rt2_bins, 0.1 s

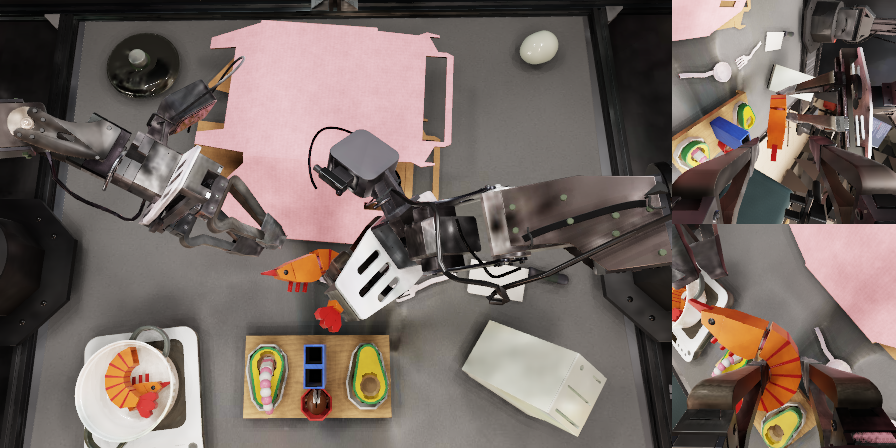R -27 -7 174, 0 54 -84, 67 -62 -40, 24. L -8 71 222, -33 -80 -50, 0 -53 85, 44. Camera -107 -8 698, 24 1 -97, -1 -100 -1

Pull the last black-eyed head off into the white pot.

0 128 128 128 128 128 128 255 126 128 125 126 126 134 31
